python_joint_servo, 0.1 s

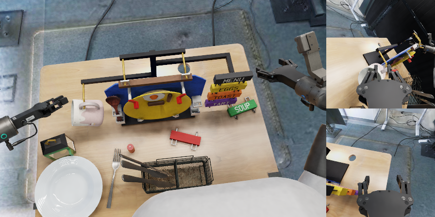R joints -1 9 25 -114 -27 52 60, 463 -335 196, 77 19 -61, 25 -97 0, 72. L joints 4 44 -9 -81 -48 42 -64, 433 291 199, 50 -82 -27, -51 -54 67, 26. Camera 96 43 912, 36 -5 -93, -13 -99 0
right.servo_j([-0.017, 0.156, 0.441, -1.998, -0.464, 0.913, 1.040])
right.gripper.move(0.072)
left.servo_j([0.070, 0.765, -0.164, -1.420, -0.840, 0.741, -1.109])
left.gripper.move(0.026)

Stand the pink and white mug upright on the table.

left.servo_j([0.097, 0.777, -0.145, -1.341, -0.856, 0.707, -1.216])
